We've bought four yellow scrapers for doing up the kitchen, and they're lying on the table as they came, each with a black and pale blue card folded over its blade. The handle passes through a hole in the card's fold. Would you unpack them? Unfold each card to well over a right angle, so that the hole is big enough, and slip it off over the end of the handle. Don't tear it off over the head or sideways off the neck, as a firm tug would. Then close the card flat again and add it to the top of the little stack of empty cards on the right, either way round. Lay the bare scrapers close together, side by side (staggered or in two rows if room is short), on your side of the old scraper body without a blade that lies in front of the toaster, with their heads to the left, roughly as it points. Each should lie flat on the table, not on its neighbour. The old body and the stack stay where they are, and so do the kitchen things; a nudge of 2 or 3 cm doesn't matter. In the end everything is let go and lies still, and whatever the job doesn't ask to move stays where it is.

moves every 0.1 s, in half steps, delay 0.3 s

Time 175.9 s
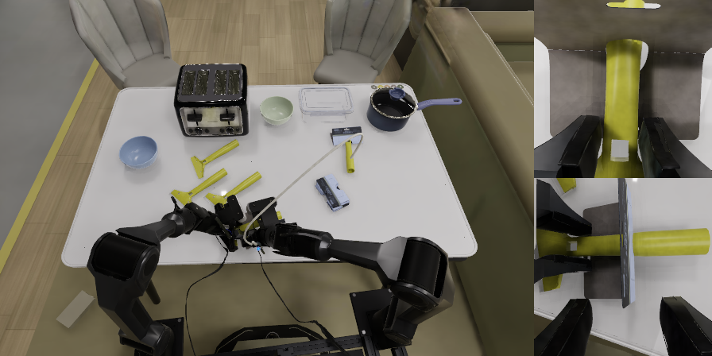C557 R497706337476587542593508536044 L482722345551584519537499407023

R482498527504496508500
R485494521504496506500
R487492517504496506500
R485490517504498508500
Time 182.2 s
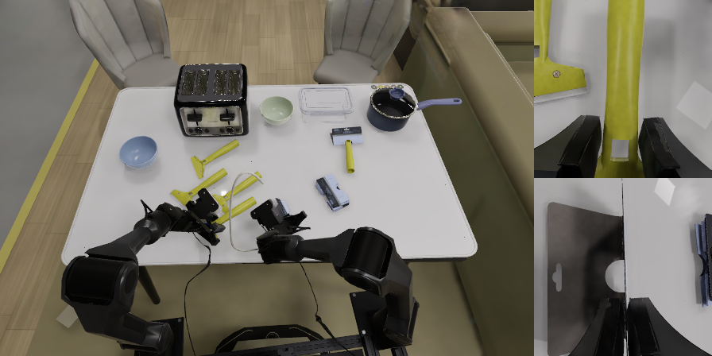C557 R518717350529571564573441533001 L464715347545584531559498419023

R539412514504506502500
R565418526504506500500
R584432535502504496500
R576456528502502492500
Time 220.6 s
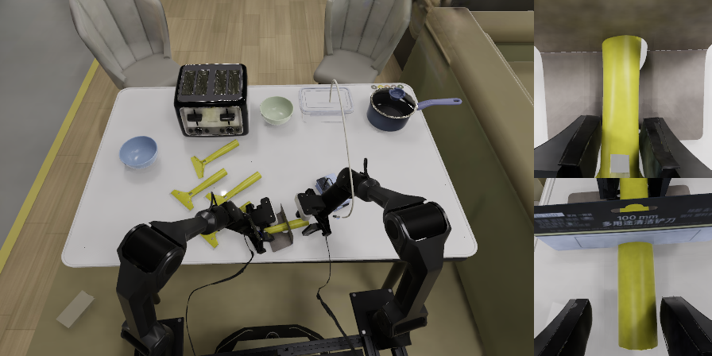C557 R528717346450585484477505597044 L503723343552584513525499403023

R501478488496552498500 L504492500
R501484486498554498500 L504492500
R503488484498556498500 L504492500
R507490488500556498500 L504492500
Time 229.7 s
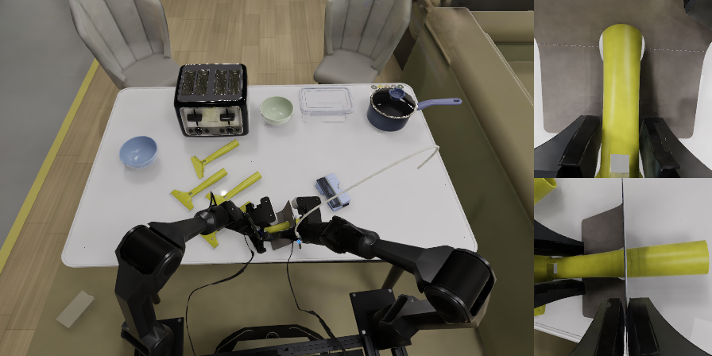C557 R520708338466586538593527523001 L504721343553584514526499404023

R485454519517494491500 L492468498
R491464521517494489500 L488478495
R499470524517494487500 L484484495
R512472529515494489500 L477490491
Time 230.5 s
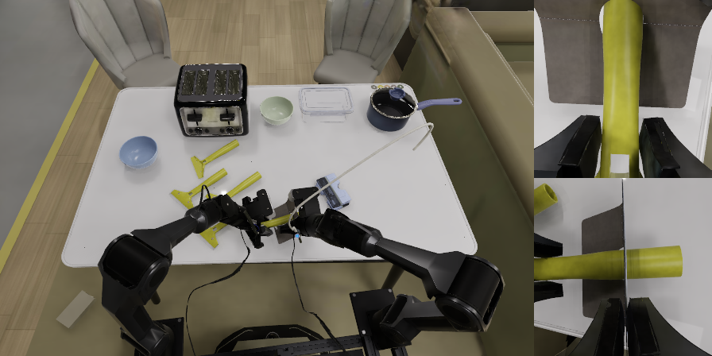C557 R524698340479588542596511524001 L501711343554583514527498404023

R532528532511494513500 L484506503500486502490
R518538527514492501500 L491502514500472502490
R509540525515490489500 L491498520502464502490
R501534522517490475500 L491496525502458502490
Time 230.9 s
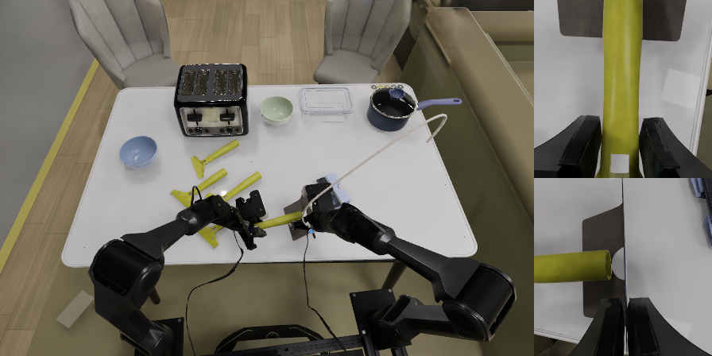C557 R535701342481589541597509524001 L497710342553583515530498405023

R499536518516490465500 L491496525502458502490
R493532516516490461500 L491504525502460502490
R493530514516492459500 L491512523504464502490
R489526515518492459500 L491532518504476502490
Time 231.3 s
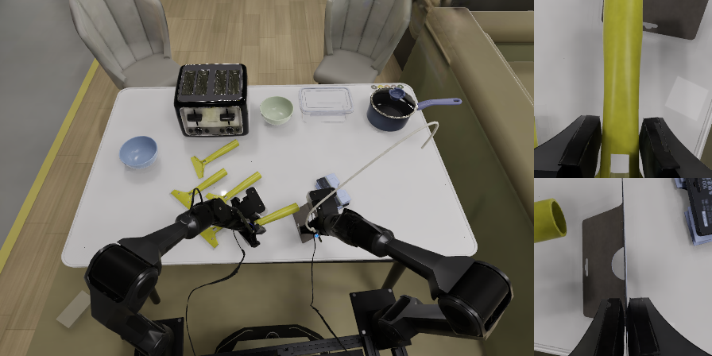C557 R539706343493589544597495526001 L496709344549584524547498412023

R489524515518492459500 L491548512504486502490
R489524515518492459500 L493548510504494502490
R491524516519492457500 L496544508
R491522516518494459500 L495528510506498504490
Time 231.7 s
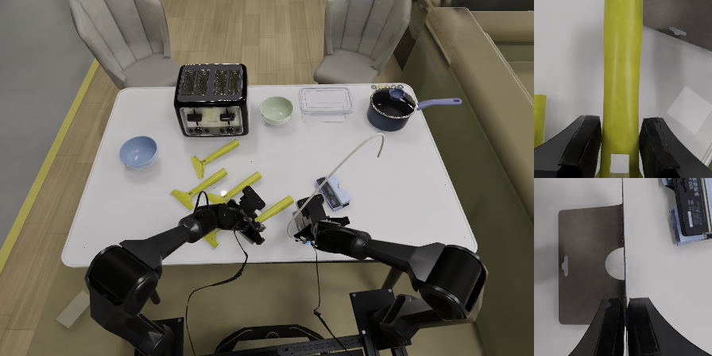C557 R539711343513586550592471526001 L495711346544584530560497420023

R491520516516494461500 L495518510506500504490
R493514516516494467500 L495514510504500504490
R495510514516494471500 L496512508504500504490
R497506514513494477500 L496512508504500504490
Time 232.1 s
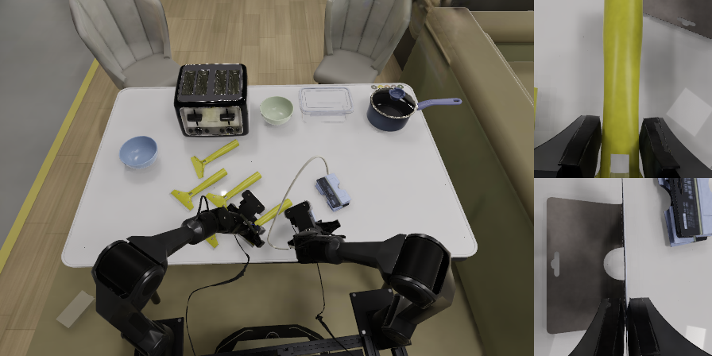C557 R538715342530578555584451525001 L495715346545584530561496421023

R499504516513494479500 L496512508504498504490
R499484518509492490500 L494512508504498504490
R501466520506492500500 L496510508504498504490
R498440526505490510500 L496510508504500504490
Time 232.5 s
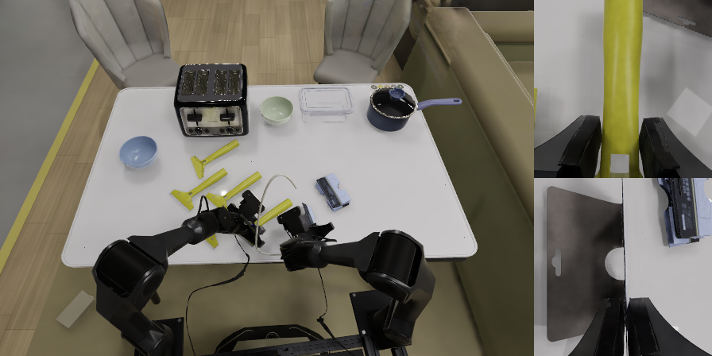C557 R538717342538573557578441523001 L495715346545584530560496420023

R496424530503490518500 L496510508504500504490
R503430552505484512500 L496510508506500504490
R508442573508478502500 L496512508504500504490
R510460573508478494500 L496512508504500504490
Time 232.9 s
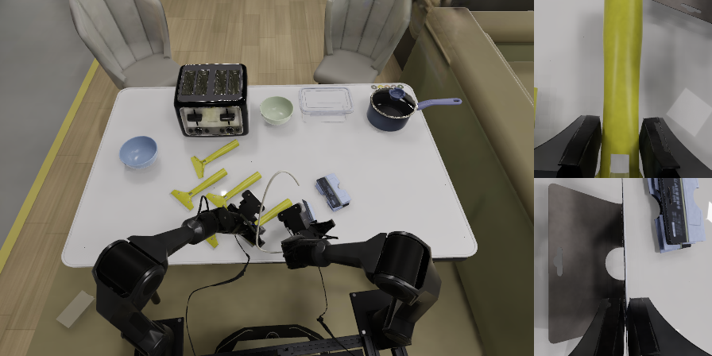C557 R538710344533575558581446524001 L495715346545584530561496421023

R510474577509476486500 L496510508504500504490
R508484577509476484500 L496510508504500504490
R504490570509478484500 L496510508504500504490
R502496562509478484500 L496510508504500504490
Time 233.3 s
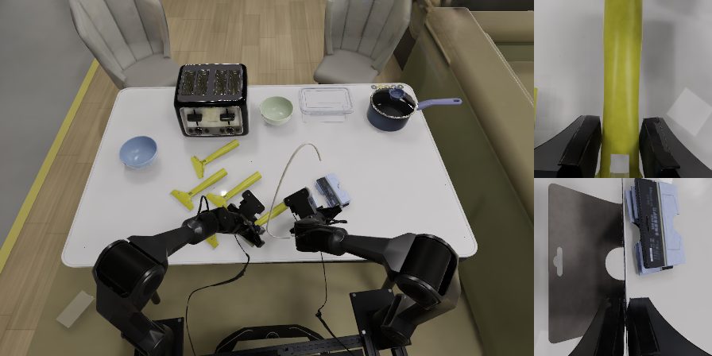C557 R540704352528576559581448528001 L495715346545584530561496421023

R499494556509480486500 L496510508504500504490
R499492552509480488500 L496508508504500504490
R496492542509484490500 L496506506
R494492538509484490500 L498504504
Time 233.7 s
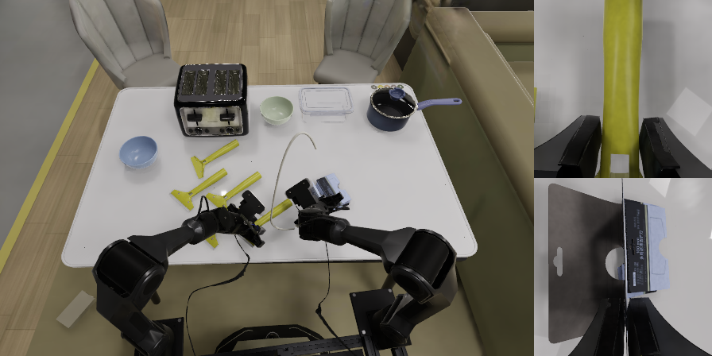C557 R543704360529573562575443533001 L494716346544585530561497421023

R494492536508484492500
R492492532508486492500
R492492528508488494500
R491492523506488494500
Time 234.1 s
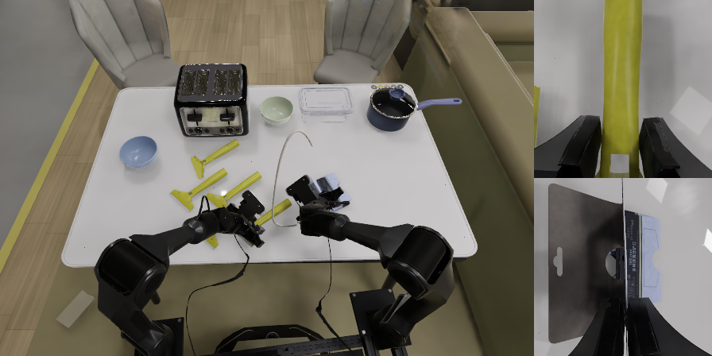C557 R544704363529572563573441535001 L494717346543585531560498420023

R495490518506492496500
R499490512506496498500
R504490508506500498500
R504488508
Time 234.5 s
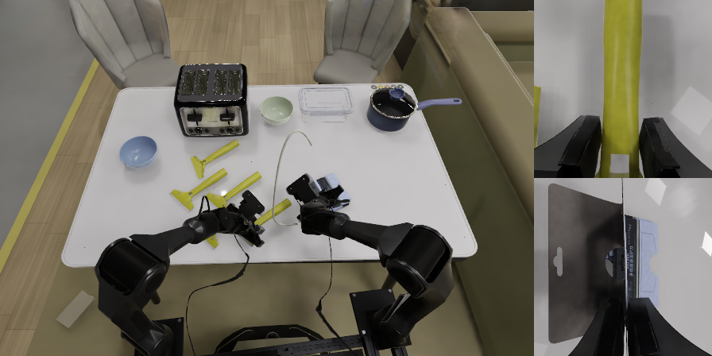C557 R544704364529572563572440535001 L494717347543585531561498421023

R504488508506500498500
R501488510506498498500
R499488512506496498500
R497488514506494498500
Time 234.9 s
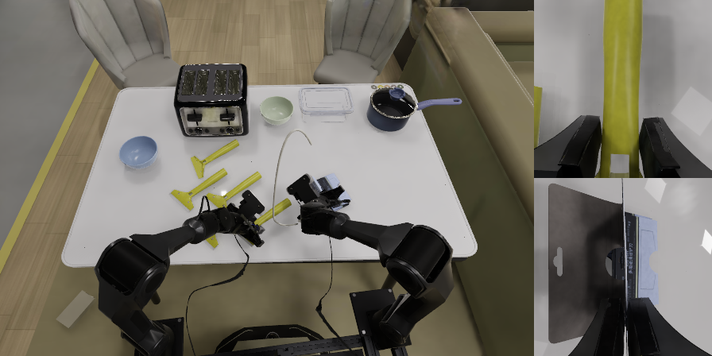C557 R545704363530572562572440534001 L494717347543585531561499421023

R497488514508494496500
R497488516508494496500
R497488516508494496500
R497488516508494496500
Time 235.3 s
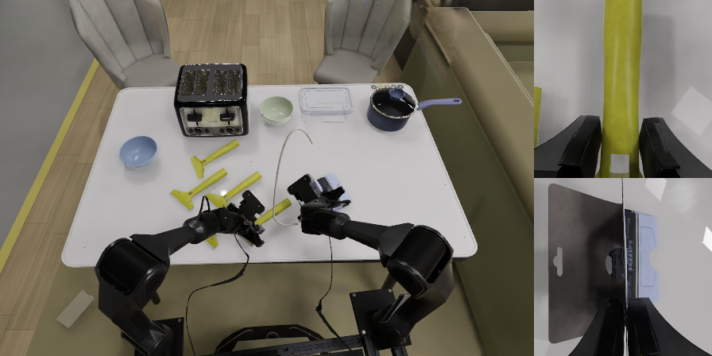C557 R545704363530573562573441534001 L494717347543585531561499420023

R497488516508494496500
R497488516508494496500
R497490514506494498500
R497492510
R500496506
R498498504
R498498504
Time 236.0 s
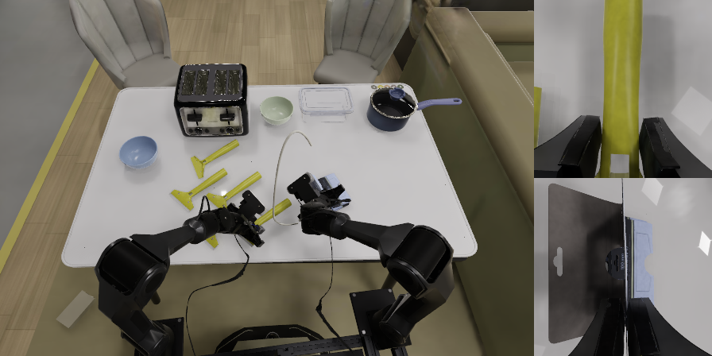C557 R545703364530571564572439534001 L494717347543585531561499420023

R498498504
R498498504
R498498504
hold
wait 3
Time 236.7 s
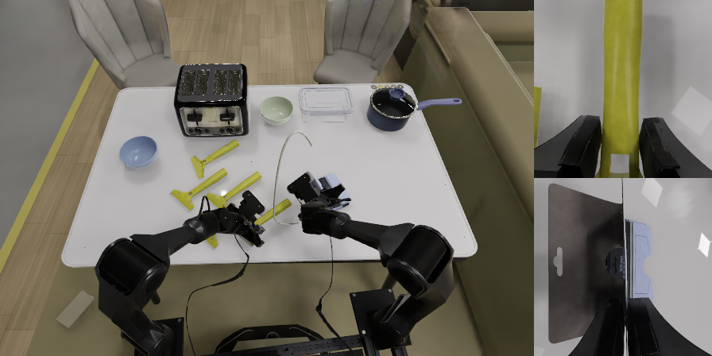C557 R545703365529570565572439534001 L494717347543585531561499420023

hold
R512506505498500498500 L500508498
R521512509496500498500 L500516498
R545520519492502498500 L502524496
R563528526490502495500 L502526496
R547522519492502496500 L502518498
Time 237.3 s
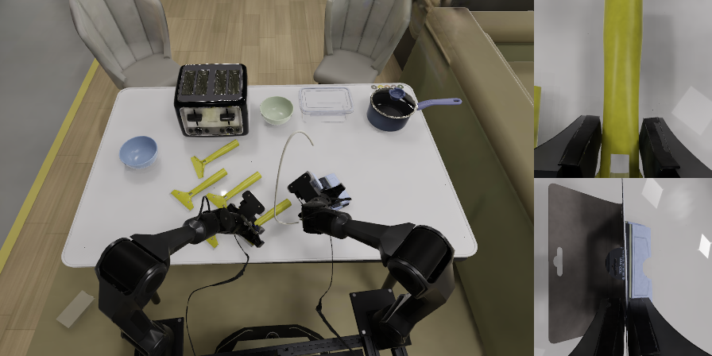C557 R546703366529571564572439533001 L494718346543585531560499420023

R545524519492502496500 L504518496
R545530521492504498500 L504520496498500496490
R541540516492504498500 L506520494
R531544510494504498500 L506516492
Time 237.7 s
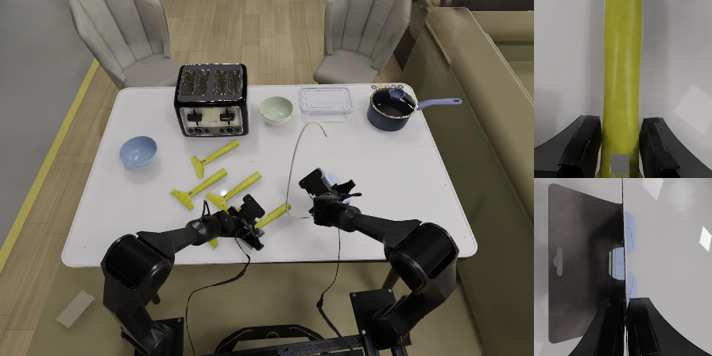C557 R555706369532572562572440534001 L494722346542585532560500420023

R514540503 L504508494
R506534500 L504502494
R500526498 L504502492494500498514
R498522496 L504504492494500498513
